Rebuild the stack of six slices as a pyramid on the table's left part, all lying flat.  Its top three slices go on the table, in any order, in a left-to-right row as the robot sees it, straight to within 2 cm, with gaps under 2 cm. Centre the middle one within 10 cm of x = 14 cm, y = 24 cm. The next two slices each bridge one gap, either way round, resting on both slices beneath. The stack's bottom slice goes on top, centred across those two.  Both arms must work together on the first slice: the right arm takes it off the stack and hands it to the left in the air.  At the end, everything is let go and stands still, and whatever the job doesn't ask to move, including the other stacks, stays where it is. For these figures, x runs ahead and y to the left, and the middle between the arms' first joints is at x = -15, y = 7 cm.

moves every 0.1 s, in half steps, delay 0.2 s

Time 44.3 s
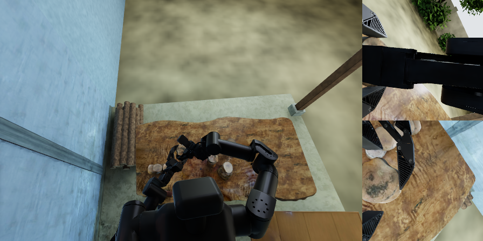C564 R501781335460587529560501580095e604710298 L503785340548530583573539444080e433746211

R577456520 L389564426477506475490
R586464527 L383566420475506477490
R578468524 L385564422475506477490
R563472520 L407562437480504482490
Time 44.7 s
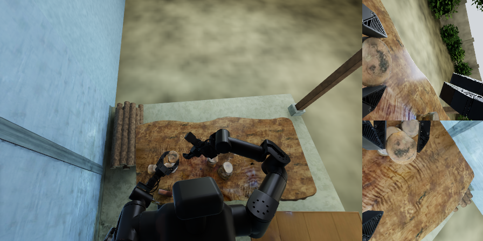C564 R514773338460587528560501580095e614704295 L484795328557531576575516436080e423740206

R551478518 L427562453484502488490
R532484512 L462548475491502493490
R521488507 L479538493
R506492501 L495514505
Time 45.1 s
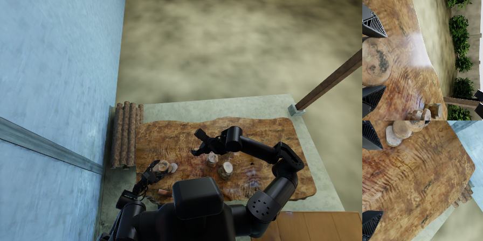C564 R525769341460587529560501580095e621699290 L470807317563534570574501433080e418737204

R502496502 L500504502
hold
hold
hold
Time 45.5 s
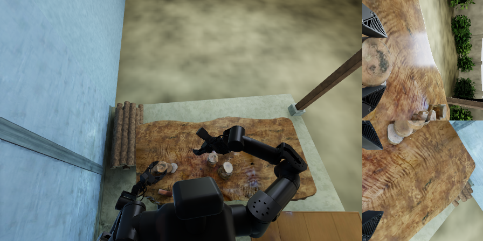C564 R526768341460587529560500580095e622698290 L469809318563533570574501433080e419738206

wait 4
L500510502
L500520500
L498526498
L498522500
L500518502
L500514502
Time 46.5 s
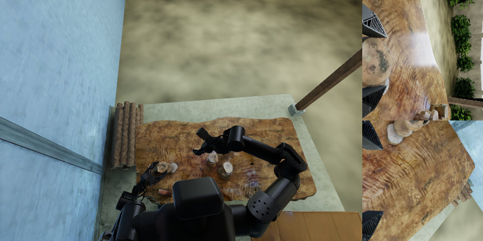C564 R526768341460587529560500580095e622698289 L469812317563533570574501433080e420739207

L500510500500500500516
L500506500500500500516
L500504500500500500514
L500502498500500500507
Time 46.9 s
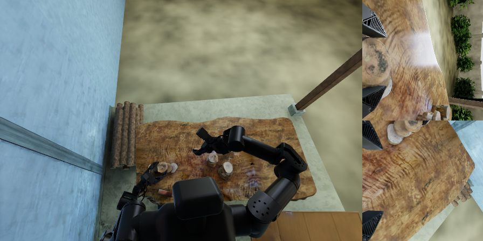C564 R526768341460587529560500580095e622698289 L469814318563533570574501433089e421740208

hold
L500504498
L500504498
hold
